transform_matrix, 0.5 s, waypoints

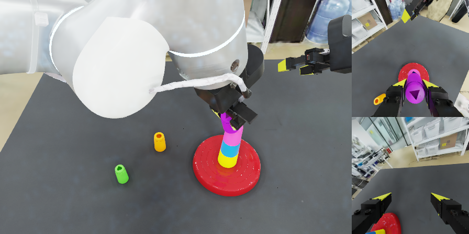R 694 -257 189, 53 53 -66, 34 -85 -40, 85. L 516 -67 206, 23 -29 -93, -78 -63 0, 33. Camera 181 30 592, 66 2 -75, 0 -100 -2
right matrix: 0.776 0.341 0.531 0.694 0.012 -0.850 0.527 -0.257 0.630 -0.403 -0.664 0.189; gripper: 0.085
left matrix: 0.582 -0.780 0.231 0.516 -0.723 -0.626 -0.293 -0.067 0.373 0.004 -0.928 0.206; gripper: 0.033

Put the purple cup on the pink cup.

left matrix: 0.583 -0.779 0.230 0.527 -0.722 -0.627 -0.293 -0.081 0.372 0.004 -0.928 0.202; gripper: 0.018
